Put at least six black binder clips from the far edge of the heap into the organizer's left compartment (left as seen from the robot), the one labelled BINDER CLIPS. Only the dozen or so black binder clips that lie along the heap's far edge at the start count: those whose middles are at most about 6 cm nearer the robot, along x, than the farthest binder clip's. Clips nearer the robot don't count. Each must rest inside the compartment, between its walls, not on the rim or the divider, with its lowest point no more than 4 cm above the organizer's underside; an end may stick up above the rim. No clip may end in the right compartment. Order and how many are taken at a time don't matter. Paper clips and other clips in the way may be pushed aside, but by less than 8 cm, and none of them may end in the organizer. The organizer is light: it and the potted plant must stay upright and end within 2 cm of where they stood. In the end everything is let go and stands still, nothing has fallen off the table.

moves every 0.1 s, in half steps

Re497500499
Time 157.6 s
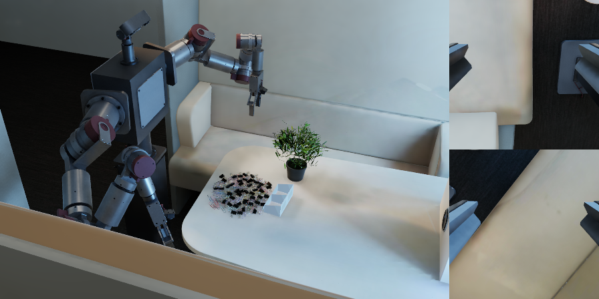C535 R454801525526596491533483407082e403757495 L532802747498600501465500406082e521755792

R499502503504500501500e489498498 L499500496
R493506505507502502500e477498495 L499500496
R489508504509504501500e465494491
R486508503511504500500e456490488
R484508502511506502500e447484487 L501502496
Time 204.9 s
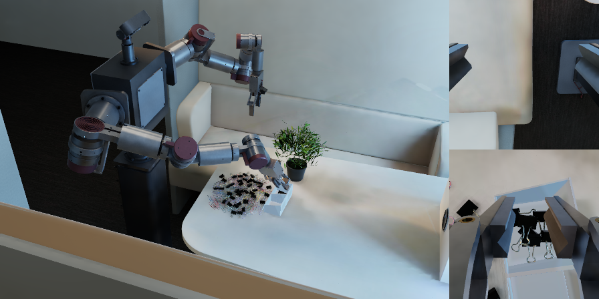C535 R555817626539584537581487443026e462737566 L532802747498600500465500406082e521755792

hold
hold
R497486497
R494472494
R491458486
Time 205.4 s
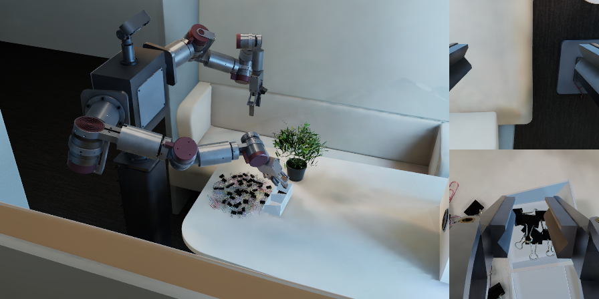C535 R553814626538585537582488443026e462737563 L532802747498600500465500406082e521755792

R488446483
R477428470499500498517
R464414458499500498517
R479448465497498499511
R498486482
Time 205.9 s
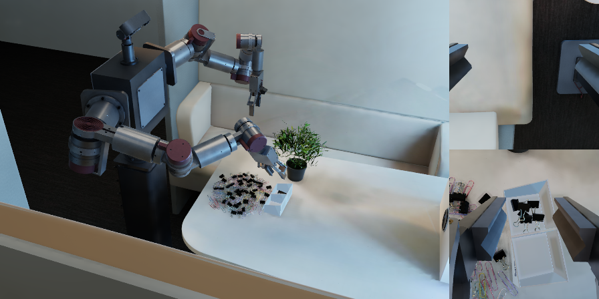C535 R548797619539584537581487443042e462732549 L532802747498600500465500406082e521755792

R501500496
hold
hold
hold
hold
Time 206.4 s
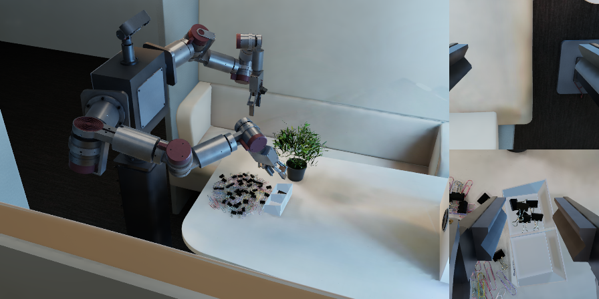C535 R549797619540584536581486443042e462732549 L532802747498600500465500406082e521755792

hold
hold
hold
hold
hold
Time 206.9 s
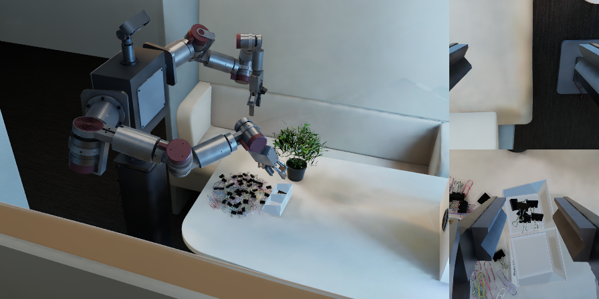C535 R549797619540584536581486443042e462732549 L532802747498600500465500406082e521755792

hold
hold
hold
hold
hold
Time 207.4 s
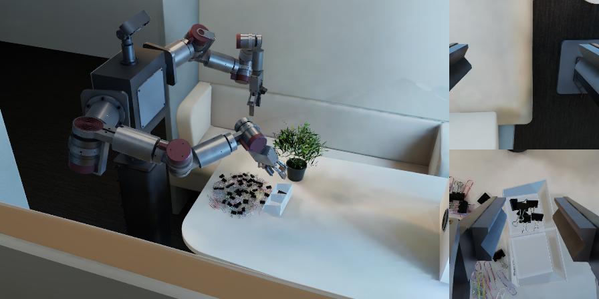C535 R549797619540584536581486443042e462732549 L532802747498600500465500406082e521755792

done
